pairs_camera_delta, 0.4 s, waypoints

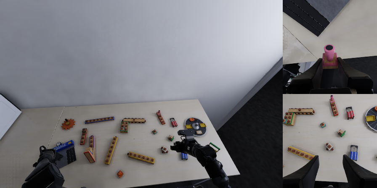R 222 295 698, -18 23 96, 98 2 18, 48. L -584 509 733, -37 83 41, 90 43 -4, 31. Camera 971, 2 -69 -72

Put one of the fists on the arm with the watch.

R: position x=+0 y=+0 z=+0 rotation rx=+0.0 ry=+0.1 rz=+0.0 grip=+1 | L: position x=+16 y=-84 z=+35 rotation rx=+30.2 ry=-7.1 rz=+5.0 grip=-12
